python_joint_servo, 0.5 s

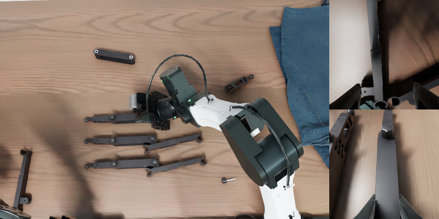R joints 35 123 67 2 -43 -43, 323 108 26, -2 81 -59, 100 2 0, 19. L joints 68 92 58 -56 1 15, 94 496 76, 1 -2 -100, 82 -57 2, 52. Camera 30 19 907, 34 1 -94, -2 -100 -2
right.servo_j([0.612, 2.149, 1.169, 0.043, -0.748, -0.742])
right.gripper.move(0.019)
left.servo_j([1.190, 1.614, 1.016, -0.982, 0.016, 0.260])
left.gripper.move(0.052)

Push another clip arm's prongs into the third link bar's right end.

right.gripper.move(0.011)
left.servo_j([1.197, 1.649, 1.047, -0.974, 0.000, 0.275])
left.gripper.move(0.053)
